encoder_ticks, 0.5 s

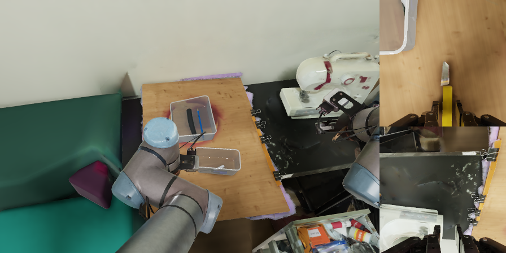R joints 41 -92 125 -152 -70 -41, 516 -453 227, 57 -11 -81, 5 99 -10, 25. L joints 53 -72 117 -136 -90 -114, 489 15 41, 0 0 -100, -98 20 0, 27. Camera 189 5 785, 57 -10 -82, -17 -99 1
2516,1000,3467,324,1255,1577,25,2654,1230,3381,506,1020,751,27

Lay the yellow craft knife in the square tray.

2516,1000,3467,324,1255,1577,25,2654,1234,3382,501,1020,751,24
